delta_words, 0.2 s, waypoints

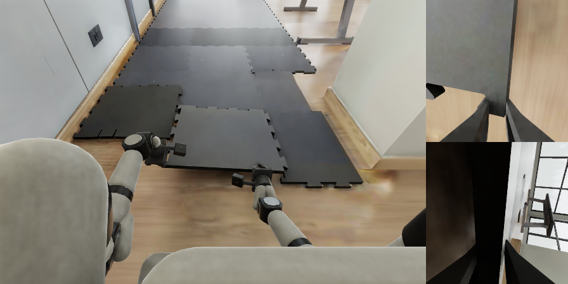R 181 673 517, 4 31 95, 1 -95 31, 22. L -195 640 512, 9 98 16, 1 16 -99, 16. Base. Camera 753, 0 71 70, 100 0 0

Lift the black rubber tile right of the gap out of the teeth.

R left 6 up 12 away 6 tipaway 1 ccw 1 close 22 L down 4 near 1 tipaway 1 close 16 B500500500
